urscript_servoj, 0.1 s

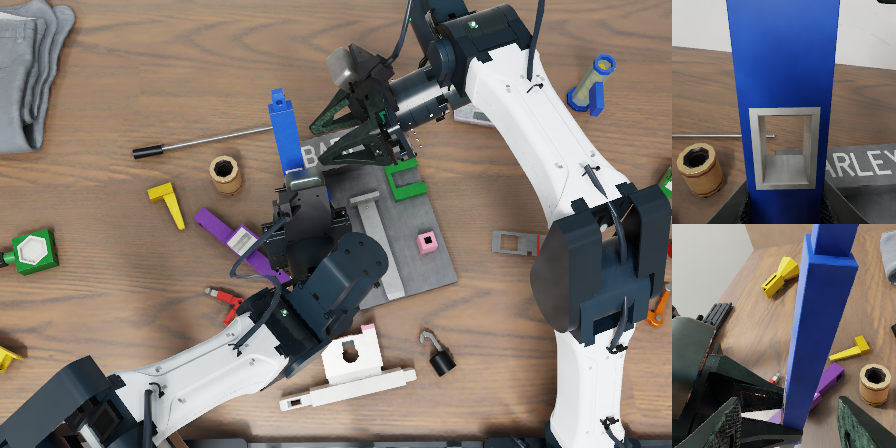R joints 21 125 115 -74 -71 -70, 355 49 249, -30 90 -32, 94 23 -23, 45. L joints -51 84 35 16 -57 -31, 326 83 170, 93 19 -30, 21 -98 3, 26. Camera 22 38 925, 33 0 -95, 0 -100 0
servoj([0.3579, 2.1869, 2.0050, -1.2954, -1.2465, -1.2205]) # right
rq_move(129) # right
servoj([-0.8842, 1.4684, 0.6123, 0.2753, -0.9861, -0.5336]) # left
rq_move(183) # left

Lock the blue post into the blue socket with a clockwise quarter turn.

rq_move(132) # right
servoj([-0.9163, 1.4950, 0.6228, 0.3188, -1.0765, -0.5630]) # left
rq_move(255) # left
